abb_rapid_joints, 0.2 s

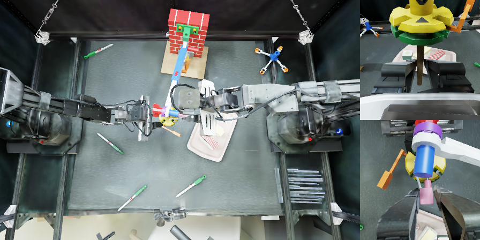R joints 0 -11 21 -3 39 2, 3 -34 243, 3 64 -77, 100 -1 2, 15. L joints 2 4 52 2 -42 2, 12 14 140, -1 -96 -27, -100 2 -4, 10. Camera -165 -10 877, 23 -1 -97, -1 -100 1
T_ROB_R: MoveAbsJ [-0.4,-11.2,21.2,-2.6,39.1,2.1], vmax, fine, tool0;
T_ROB_R: g_MoveTo 15.2;
T_ROB_L: MoveAbsJ [1.9,4.0,51.8,2.3,-41.6,1.7], vmax, fine, tool0;
T_ROB_L: g_MoveTo 9.7;

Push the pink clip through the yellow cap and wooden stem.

T_ROB_R: MoveAbsJ [-0.4,-9.7,19.9,-2.5,39.0,2.0], vmax, fine, tool0;
T_ROB_R: g_MoveTo 0.0;
T_ROB_L: MoveAbsJ [1.8,4.0,51.8,2.9,-41.7,1.6], vmax, fine, tool0;
T_ROB_L: g_MoveTo 0.0;
